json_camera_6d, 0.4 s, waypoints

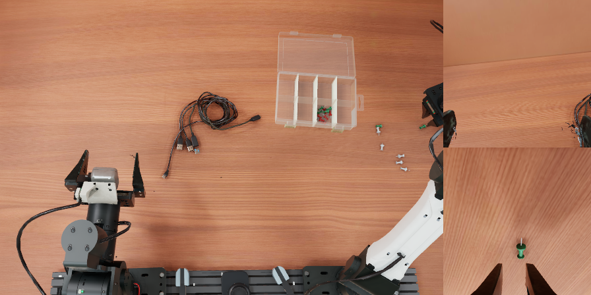R 498 -68 897, 1 31 95, 37 88 -29, 18. L -216 21 737, 2 -93 38, 99 6 11, 93. Camera 881, -1 -30 -96
{"right": {"position": [0.498, -0.068, 0.897], "rotation": [0.927, -0.358, 0.107, 0.374, 0.881, -0.289], "gripper": 0.018}, "left": {"position": [-0.216, 0.021, 0.737], "rotation": [0.123, -0.374, -0.919, 0.992, 0.065, 0.106], "gripper": 0.093}}

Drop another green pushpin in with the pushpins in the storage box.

{"right": {"position": [0.503, -0.057, 0.919], "rotation": [0.925, -0.365, 0.107, 0.381, 0.879, -0.286], "gripper": 0.018}, "left": {"position": [-0.216, 0.021, 0.737], "rotation": [0.123, -0.373, -0.920, 0.992, 0.064, 0.106], "gripper": 0.093}}
